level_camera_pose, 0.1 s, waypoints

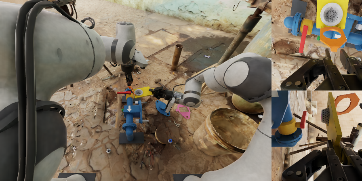R 108 607 508, -95 -2 31, 2 -100 0, 13. L -49 488 476, -1 100 0, 27 0 -96, 25. Camera 919, 0 76 64, 100 1 0
R527652377405498531502400500013 L488622369499600500527500404025

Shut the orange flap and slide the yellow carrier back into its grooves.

R527652377405498531502400500000 L479627365500600501524501403026
